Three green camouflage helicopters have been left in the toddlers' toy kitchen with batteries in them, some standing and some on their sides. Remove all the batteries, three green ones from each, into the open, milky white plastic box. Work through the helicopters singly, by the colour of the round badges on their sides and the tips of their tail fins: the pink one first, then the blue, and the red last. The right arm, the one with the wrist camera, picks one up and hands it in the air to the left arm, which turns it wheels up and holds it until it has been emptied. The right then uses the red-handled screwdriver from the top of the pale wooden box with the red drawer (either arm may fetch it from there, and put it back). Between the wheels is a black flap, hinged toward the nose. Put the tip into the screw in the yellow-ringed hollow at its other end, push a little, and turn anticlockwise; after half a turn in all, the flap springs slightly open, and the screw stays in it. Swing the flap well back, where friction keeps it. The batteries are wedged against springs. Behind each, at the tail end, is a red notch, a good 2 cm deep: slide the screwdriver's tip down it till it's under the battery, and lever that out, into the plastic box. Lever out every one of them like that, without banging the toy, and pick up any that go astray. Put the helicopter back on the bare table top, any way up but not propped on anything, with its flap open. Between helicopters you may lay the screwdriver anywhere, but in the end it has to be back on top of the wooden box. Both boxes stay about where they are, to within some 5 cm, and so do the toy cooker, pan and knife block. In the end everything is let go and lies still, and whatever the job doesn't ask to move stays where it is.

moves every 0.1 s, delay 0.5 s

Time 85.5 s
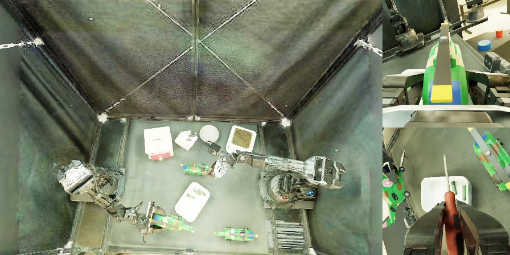C565 R517767312429568481538560571014 L475782255595528485524469592052

R473497519511505500490 L475522495496500506490
R467497523513506500490 L470524492495500507490
R476495515510503501490 L477520495498501505490
R476494515510503501490 L483519501501501504490
R472494519511505501490 L488520505501500503490
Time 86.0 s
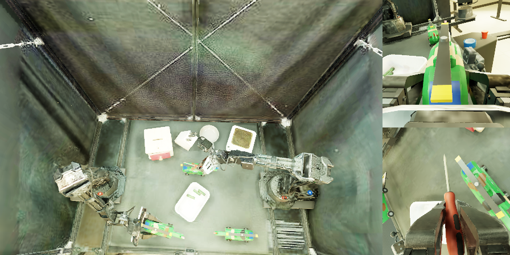C565 R507770322430571497547550573014 L464786248592533479527484595052

R468495523513506500490 L486523503501500503490
R477493514510503500490 L489518504502501502490
R476492514511503500490 L492519505503501502490
R472492518511505500490 L495521508504500501490
R467493522513506500490 L494524507504500501490
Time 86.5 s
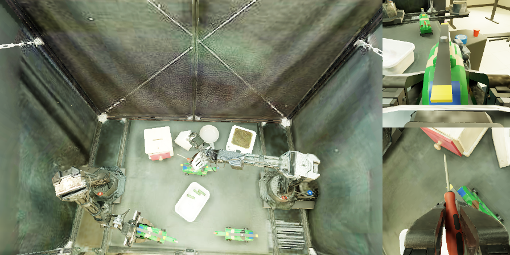C565 R496772332433573513557539572014 L455791242589537475528497596052

R476491514510503501490 L495518506504501501490
R476490514510503501490 L496516507504501501490
R472490517511505500490 L498517507504500500490
R467491521512507500490 L498519507505500500490
R476489513509504501490 L498514507504500500490
